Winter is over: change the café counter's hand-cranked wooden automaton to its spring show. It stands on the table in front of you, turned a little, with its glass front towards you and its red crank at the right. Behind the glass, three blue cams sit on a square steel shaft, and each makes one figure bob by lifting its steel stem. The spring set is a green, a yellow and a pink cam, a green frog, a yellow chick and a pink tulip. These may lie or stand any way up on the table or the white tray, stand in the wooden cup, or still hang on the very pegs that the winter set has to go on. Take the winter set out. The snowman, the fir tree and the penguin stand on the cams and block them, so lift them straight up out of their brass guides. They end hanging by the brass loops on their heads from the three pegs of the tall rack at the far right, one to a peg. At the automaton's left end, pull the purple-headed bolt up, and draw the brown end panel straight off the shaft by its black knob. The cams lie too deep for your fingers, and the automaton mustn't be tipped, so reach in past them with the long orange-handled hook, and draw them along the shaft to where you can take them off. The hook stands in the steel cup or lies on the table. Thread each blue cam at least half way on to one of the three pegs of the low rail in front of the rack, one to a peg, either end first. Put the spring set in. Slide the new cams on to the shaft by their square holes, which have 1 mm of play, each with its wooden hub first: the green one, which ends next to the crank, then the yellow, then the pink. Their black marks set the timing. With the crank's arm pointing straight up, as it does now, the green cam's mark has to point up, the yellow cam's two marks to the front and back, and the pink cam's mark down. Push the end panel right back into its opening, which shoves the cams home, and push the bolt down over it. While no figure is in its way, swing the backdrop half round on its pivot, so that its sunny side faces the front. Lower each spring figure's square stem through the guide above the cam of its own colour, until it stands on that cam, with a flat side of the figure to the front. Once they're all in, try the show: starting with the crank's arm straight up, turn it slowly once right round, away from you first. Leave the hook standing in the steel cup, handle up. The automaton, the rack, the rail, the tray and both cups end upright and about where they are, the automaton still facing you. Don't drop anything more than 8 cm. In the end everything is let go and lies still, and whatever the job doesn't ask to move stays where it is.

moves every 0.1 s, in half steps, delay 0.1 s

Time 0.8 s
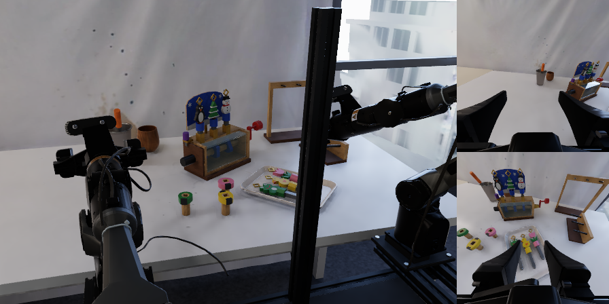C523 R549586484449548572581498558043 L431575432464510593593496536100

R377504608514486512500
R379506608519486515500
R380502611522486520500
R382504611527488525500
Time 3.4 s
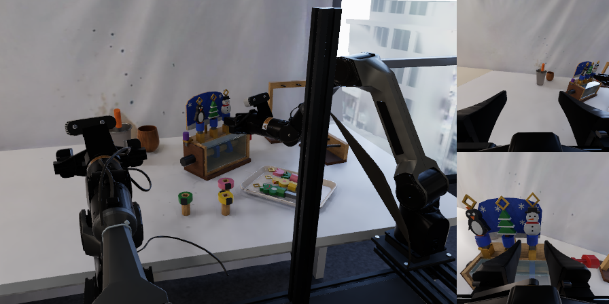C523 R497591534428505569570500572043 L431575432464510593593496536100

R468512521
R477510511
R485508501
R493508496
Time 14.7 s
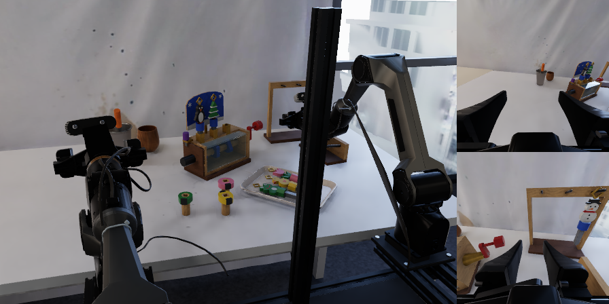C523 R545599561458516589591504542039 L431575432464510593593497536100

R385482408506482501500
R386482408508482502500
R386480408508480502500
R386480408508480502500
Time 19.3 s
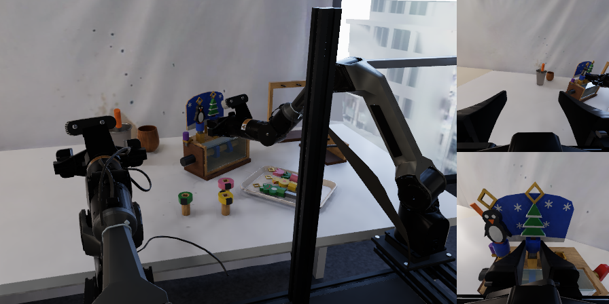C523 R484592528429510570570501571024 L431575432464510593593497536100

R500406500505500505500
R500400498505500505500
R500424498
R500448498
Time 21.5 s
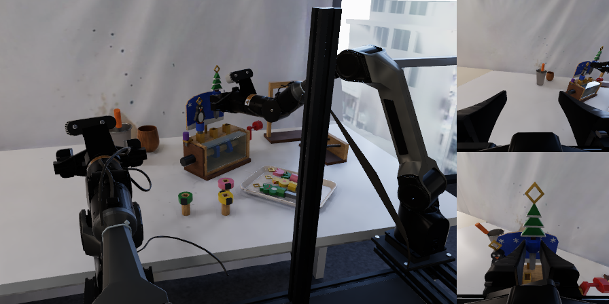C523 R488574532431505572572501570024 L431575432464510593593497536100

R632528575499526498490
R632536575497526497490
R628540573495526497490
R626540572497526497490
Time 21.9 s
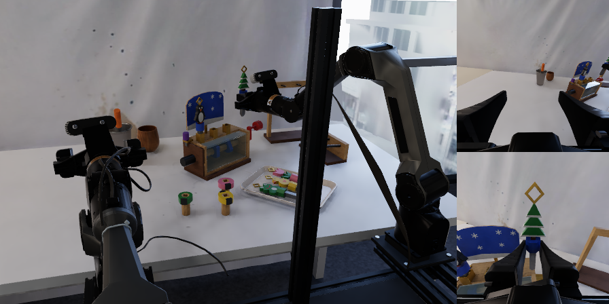C523 R509577544441505581581500559024 L431575432464510593593497536100

R626546574495526497490
R626554574495526497490
R626564574493526496490
R626564574492526498490
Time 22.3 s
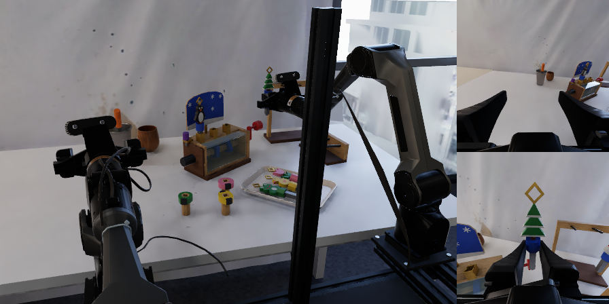C523 R530581557454505588589500546024 L431575432464510593593497536100

R624560574494524499490
R624556574498524500490
R617552568498522500490
R608550563498520500490
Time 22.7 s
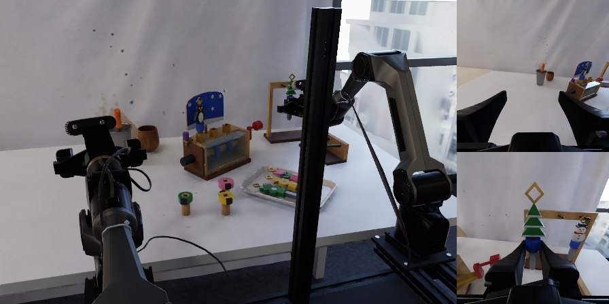C523 R550589569466507594594500534024 L431575432464510593593497536100

R569548562498514501490
R532546561498508501490
R506540551
R497540538
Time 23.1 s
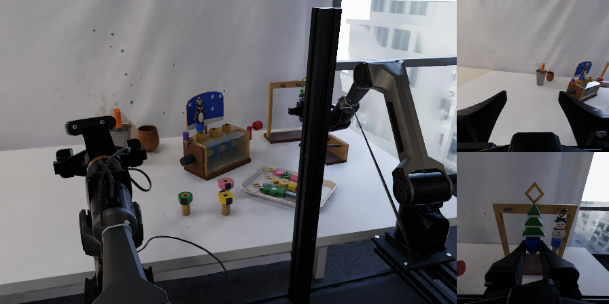C523 R560593579473505596596500527024 L431575432464510593593497536100

R499534522494502499490
R500530510494502499490
R501528502494502499490
R501526502494502499490
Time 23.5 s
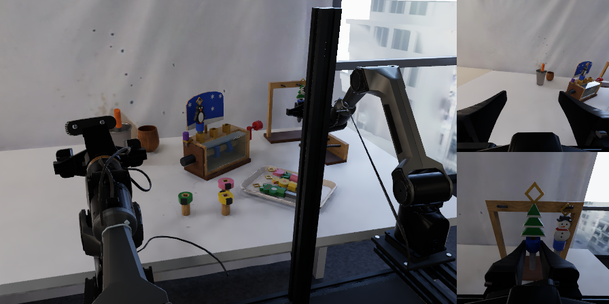C523 R559595583473505596596500527024 L431575432464510593593497536100

R504526501494502499490
R506526501494502499490
R506522501
R504514501
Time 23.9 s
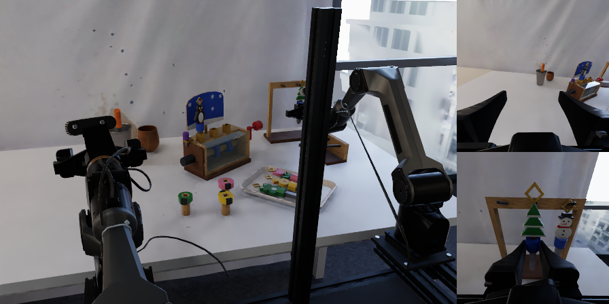C523 R559597583473506596596500527024 L431575432464510593593497536100

R504506501
hold
hold
hold
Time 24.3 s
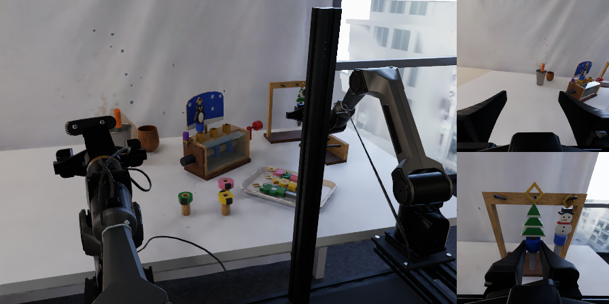C523 R560598583474507596596500526024 L431575432464510593593497536100

R502500507
R503500513
R503500511
R505502505
R502502507
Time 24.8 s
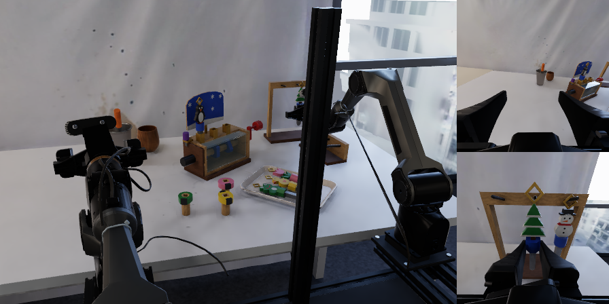C523 R559598584474507596596500526024 L431575432464510593593497536100

R500500508
R499500512
R497502512
R496504516
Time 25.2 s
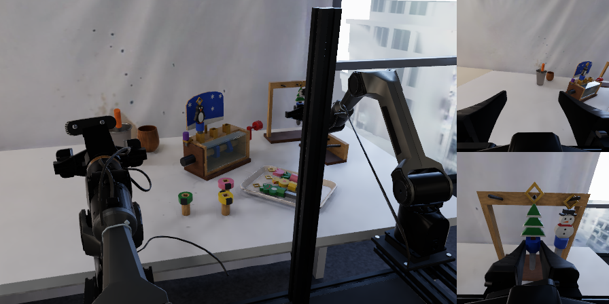C523 R559598585474507596597500526024 L431575432464510593593497536100

R494504517
R492504515
R493506513
R493506513
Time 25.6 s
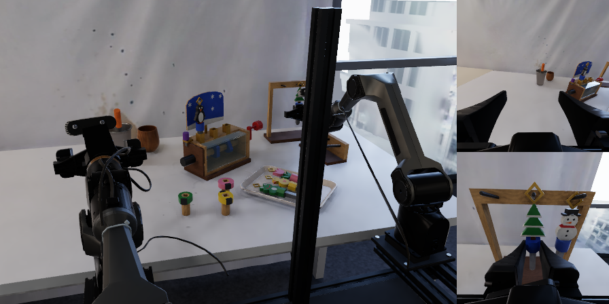C523 R559599588474507596597500526024 L431575432464510593593497536100

R492508515
R491506510
R493504504
R494500501
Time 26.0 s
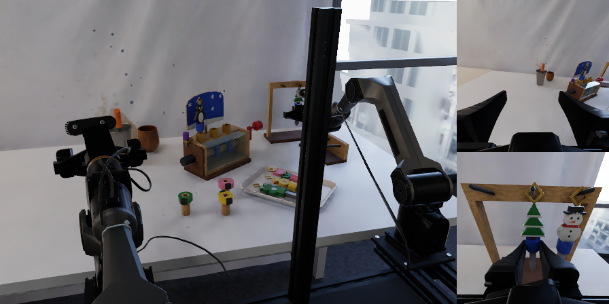C523 R559600590474507596597500526024 L431575432464510593593497536100

R494500501
R494500501
R494500499
R496500499
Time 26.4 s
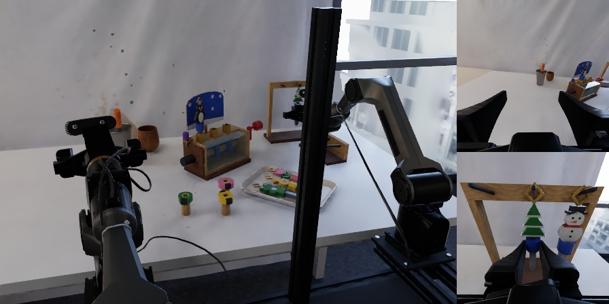C523 R558600590474507596597500526024 L431575432464510593593497536100

hold
hold
hold
R500500500500500498516
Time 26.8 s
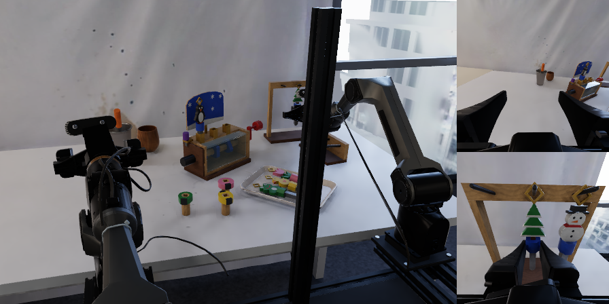C523 R558600590474507596597500526024 L431575432464510593593497536100

R500500500500500498516
R500500500500500498511
hold
hold
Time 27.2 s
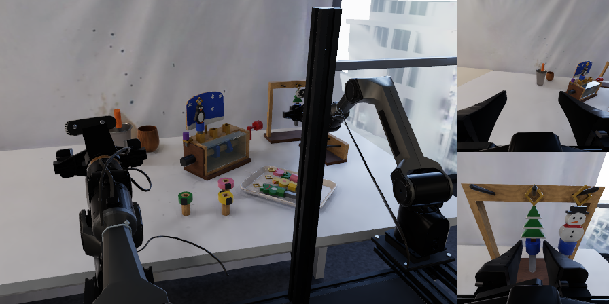C523 R558600590474507596597500526039 L431575432464510593593497536100

hold
hold
R506498483
R512498466
R507494436500498502500
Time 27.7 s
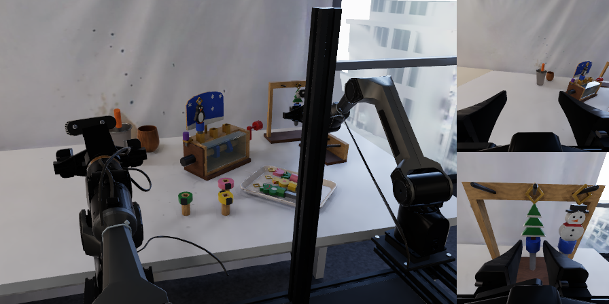C523 R558601589474508596597500526039 L431575432464510593593497536100

R500484418
R463478409501494502500
R426476406501490502500
R402476402500486502500
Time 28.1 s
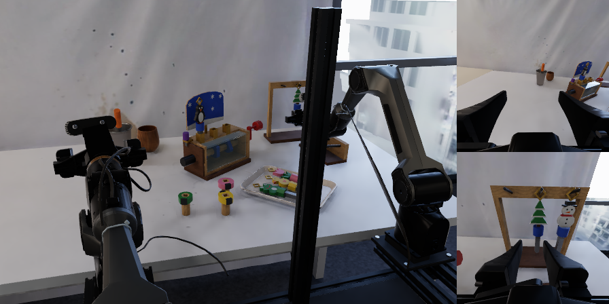C523 R556600576472510595596500528039 L431575432464510593593497536100

R394480396500484502500
R398482397500484500500
R401484400500484500500
R402486402500482500500
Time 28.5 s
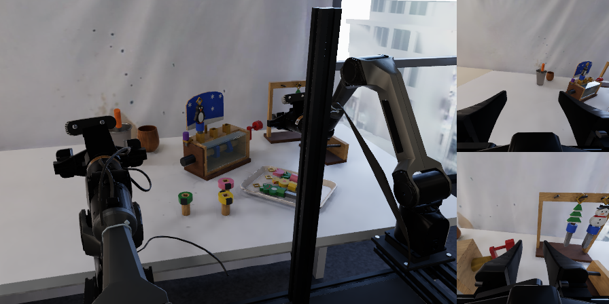C523 R537598559462511592592501539039 L431575432464510593593497536100

R400486404500480502500
R398488403501478502500
R398488403501478502500
R398488403503478503500
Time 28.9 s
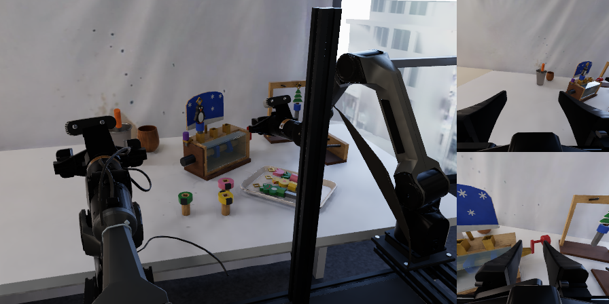C523 R518597542450512586586501550039 L431575432464510593593497536100

R398488405503478503500
R400488405505478503500
R400490405505478503500
R408490412505480503500
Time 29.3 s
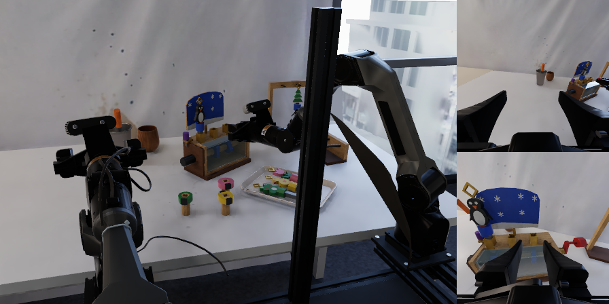C523 R499595525438510578578500562039 L431575432464510593593497536100

R415492419503482505500
R435492439503486505500
R453496456503490505500
R477502478
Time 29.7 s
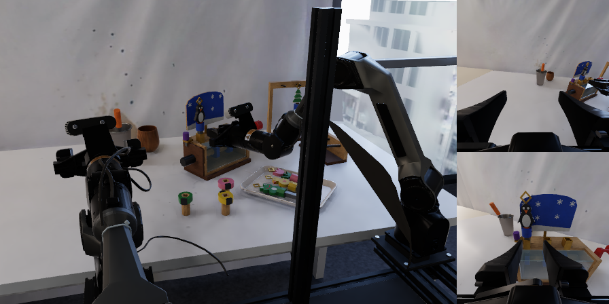C523 R485593511429507570570500571039 L431575432464510593593497536100

R493504494
R501504502
R503504505
R503504505
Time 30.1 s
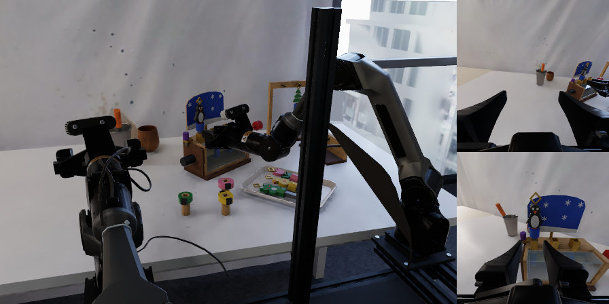C523 R483593509428506569569500572039 L431575432464510593593497536100

R503504503
R503502503
hold
hold
hold
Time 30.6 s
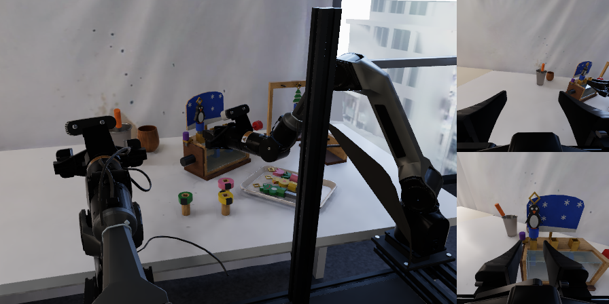C523 R483593509428505569570501572039 L431575432464510593593497536100

R487502518
R473502537
R467502543
R467506541
R469508534
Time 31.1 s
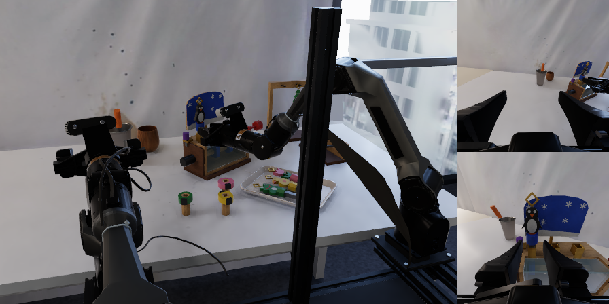C523 R479593515429504570570502571039 L431575432464510593593497536100

R471508528
R482508516
R492506508
R498504501
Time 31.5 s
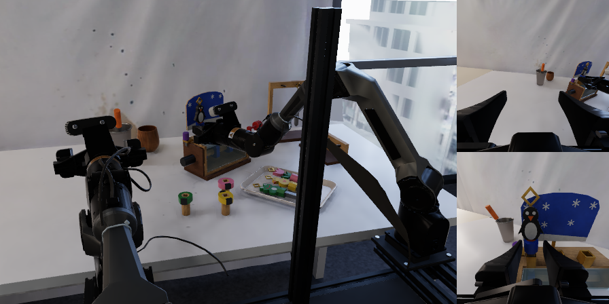C523 R475594519429504570571502571039 L431575432464510593593497536100

hold
R498502500501500496495
R498504500501500496495
R498502500500498498492
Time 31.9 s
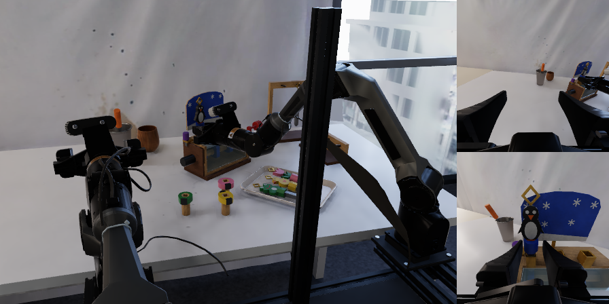C523 R475594519429505570570501571036 L431575432464510593593497536100

R500502500498500500492
R500500500498500500492
R500500500500500500492
R501500502500500502492
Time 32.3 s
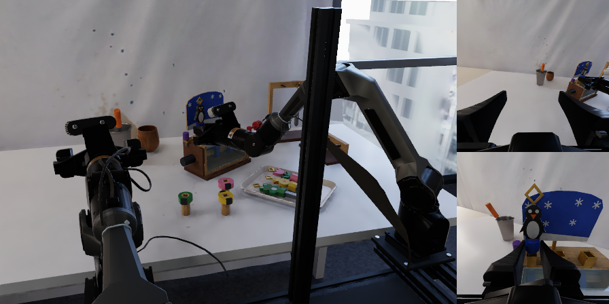C523 R474595519429506570570500571025 L431575432464510593593497536100

R503500503498500501492
R503500503500500500495
R501500502500502500495
R501486502500502500506
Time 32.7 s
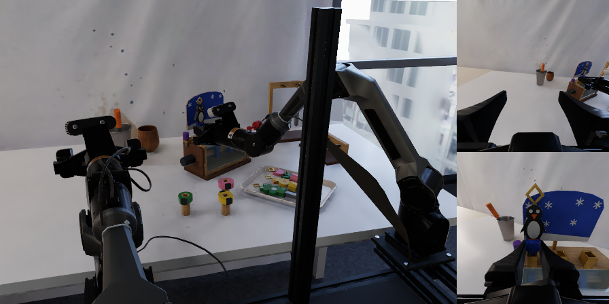C523 R474595519428506570570500572024 L431575432464510593593497536100

R501470504
R501456502
R501442502
R501424502
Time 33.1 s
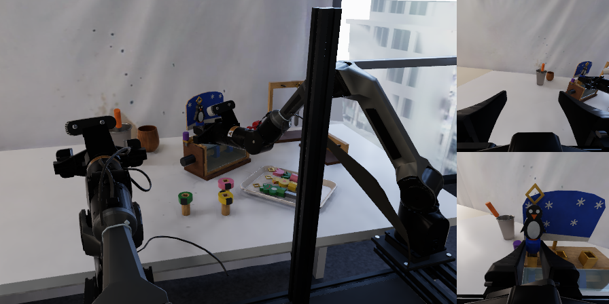C523 R474594519428509569570500572024 L431575432464510593593497536100

R501412502505502505500
R502402500505502505500
R502398500505500505500
R502420500505500505500
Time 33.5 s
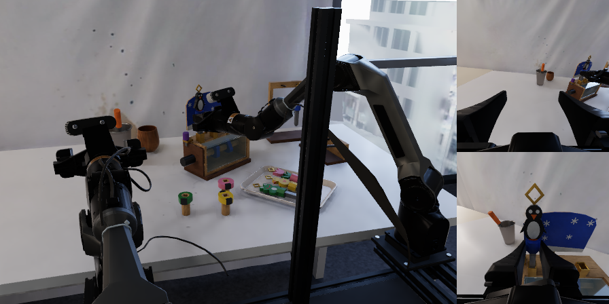C523 R474584519429509569570501572024 L431575432464510593593497536100

R502446500505500505500
R500468498
R499478496
R499478496
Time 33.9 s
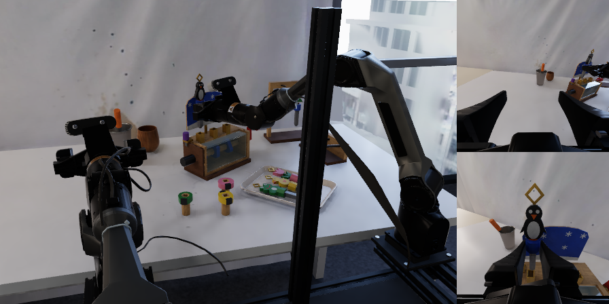C523 R474578520429508570570501571024 L431575432464510593593497536100

R499476496
R499478496
R497484497
R497490497
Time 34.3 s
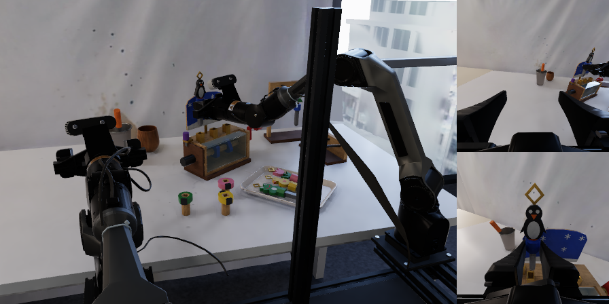C523 R475576520429507570570501571024 L431575432464510593593497536100

R497496497
R497498497
R497498497
hold
hold
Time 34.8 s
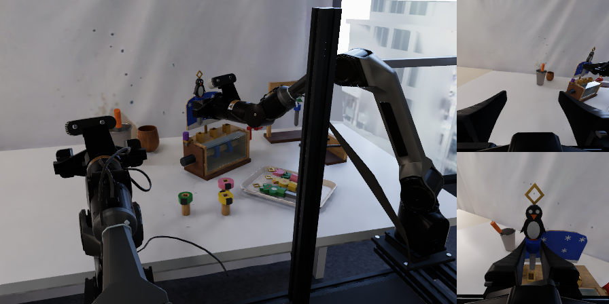C523 R474576519429506570570501572024 L431575432464510593593497536100

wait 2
R528498519502506500490
R556498539502510500490
R593500564504518501490
R616504580502522500490
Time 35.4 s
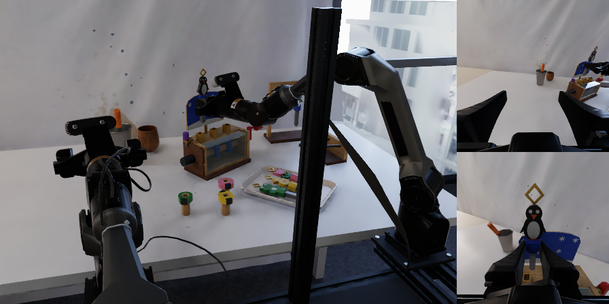C523 R479575523431505572572500569024 L431575432464510593593497536100

R626510584501524502490
R624514584501522502490
R622520581500522500490
R620526581498524500490
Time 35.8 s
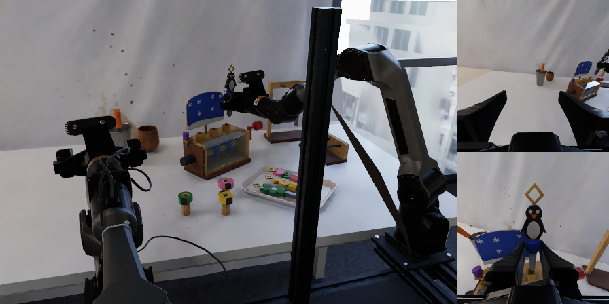C523 R499575537442502581581500558024 L431575432464510593593497536100

R621536579497524497490
R619546578497524497490
R617562578495524497490
R615574577491524496490
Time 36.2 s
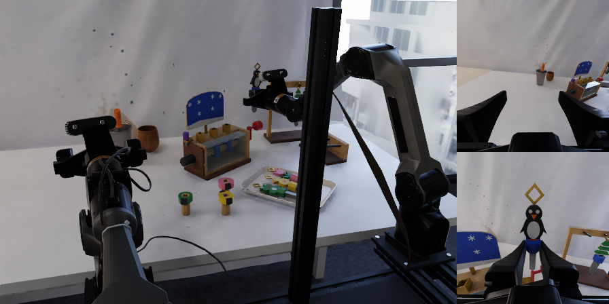C523 R519576551454501589589500546024 L431575432464510593593497536100

R613578577491522496490
R611574577490522498490
R602568572492520498490
R593566568494518499490
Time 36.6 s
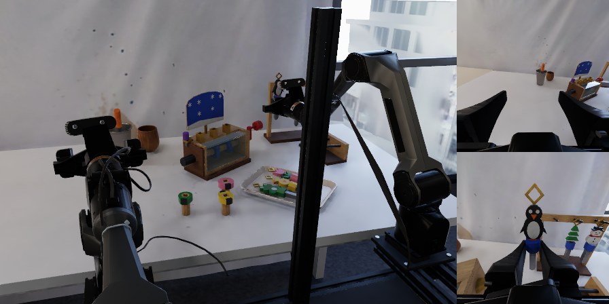C523 R538587564467505594594500533024 L431575432464510593593497536100

R556558565496512499490
R524552563496506499490
R502542550
R495540538
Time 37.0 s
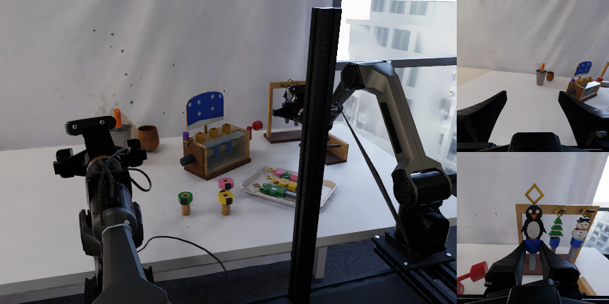C523 R547593575474505596597500526024 L431575432464510593593497536100

R499534522494500499490
R502530511494500499490
R505528503494500499490
R506526501494500499490
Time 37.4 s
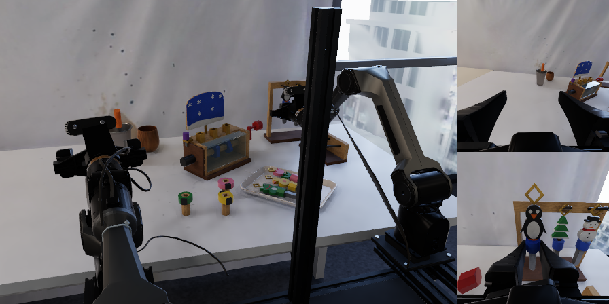C523 R546595579474504596597500526024 L431575432464510593593497536100

R506524501494500499490
R506524501494500499490
R504520501494500499490
R504514501
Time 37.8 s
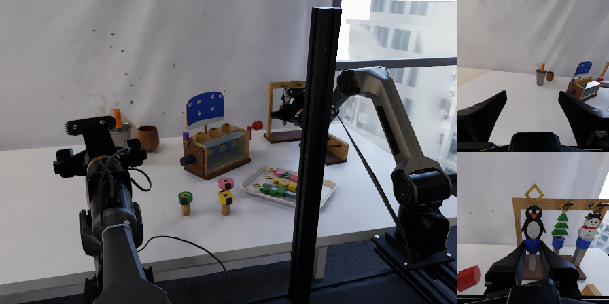C523 R546597579474506596597500526024 L431575432464510593593497536100

R502508500
hold
hold
hold
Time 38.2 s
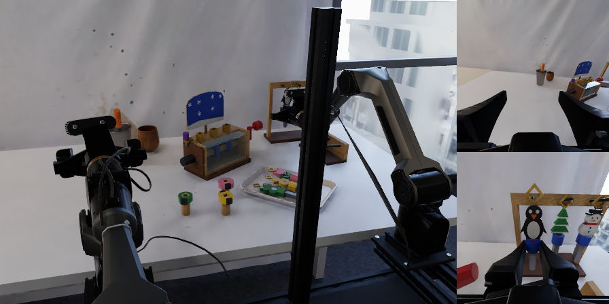C523 R547598579474507596597500526024 L431575432464510593593497536100

hold
R495500503
R492500508499498498490
R492500506
R495500503
R497500505
R496500509
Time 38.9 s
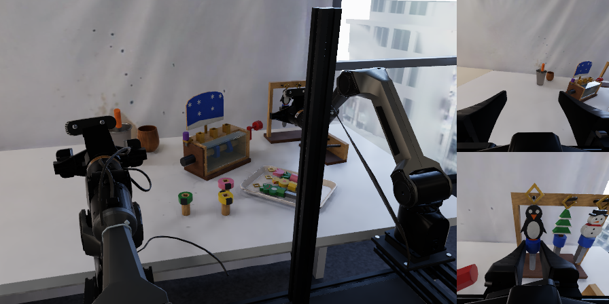C523 R546598580473508596596500527024 L431575432464510593593497536100

R497500512
R497502512
R496504516
R496504517
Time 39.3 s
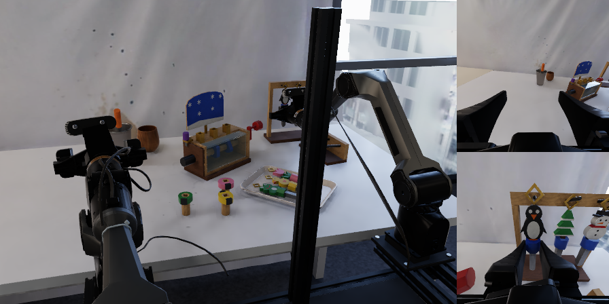C523 R545598582473508596596500527024 L431575432464510593593497536100

R496502516
R497504514
R497506514
R496506516
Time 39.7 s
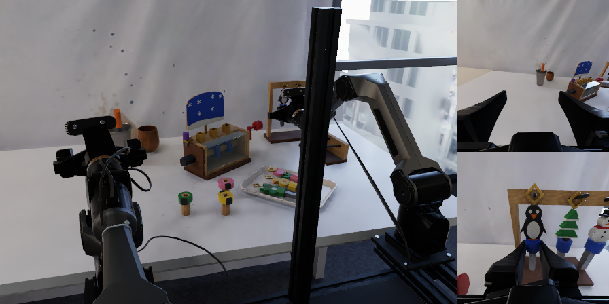C523 R544599585473508596596500527024 L431575432464510593593497536100

R497506512
R498502508
hold
hold
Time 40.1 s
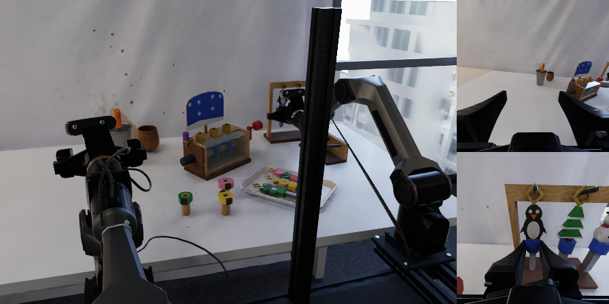C523 R544600586473509596596500527024 L431575432464510593593497536100

hold
hold
hold
R502500500502500500516 L517498523487512495460
R502500500502500500516 L535494543471524491460
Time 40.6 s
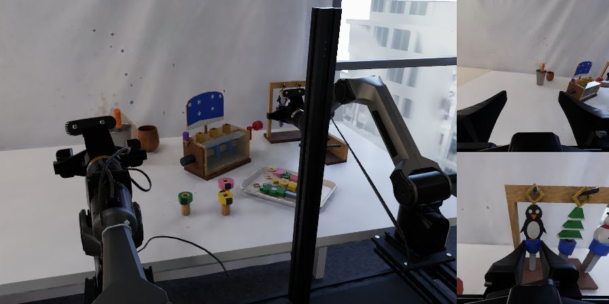C523 R544600586473508596596500527026 L431575432465512593593497536093

R503498486500500500511 L557490578458538488460
R505498472 L572488600449544488470
R507500454 L580500620445540489484
R507492444 L579508631447536491495
